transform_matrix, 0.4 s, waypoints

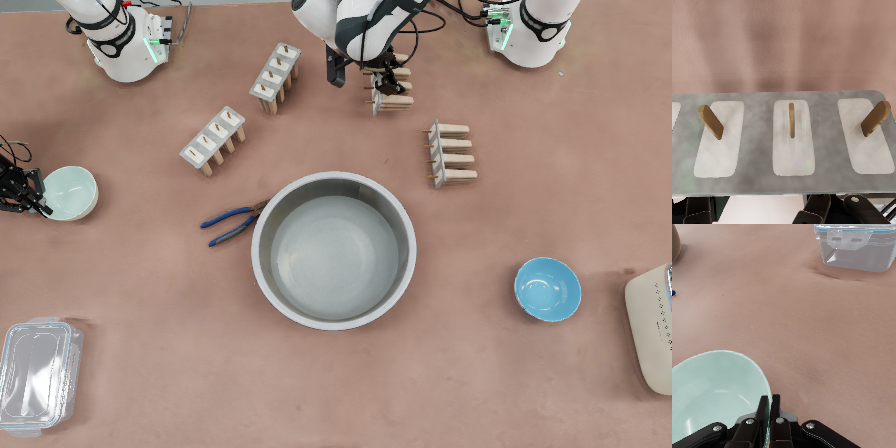R 437 -663 47, 50 56 -66, 59 -78 -21, 7. L 136 172 83, -2 60 -80, -100 -1 1, 61. Camera 830 29 1042, -32 -2 -95, 2 100 -3
right matrix: 0.631 0.591 0.503 0.437 0.281 -0.778 0.563 -0.663 0.724 -0.214 -0.656 0.047; gripper: 0.007
left matrix: 0.004 -1.000 -0.016 0.136 -0.803 -0.013 0.596 0.172 -0.596 0.010 -0.803 0.083; gripper: 0.061

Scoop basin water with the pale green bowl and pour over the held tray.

right matrix: 0.633 0.591 0.500 0.436 0.292 -0.780 0.554 -0.663 0.717 -0.205 -0.666 0.048; gripper: 0.035
left matrix: 0.005 -1.000 -0.018 0.136 -0.799 -0.015 0.601 0.175 -0.601 0.012 -0.799 0.078; gripper: 0.021
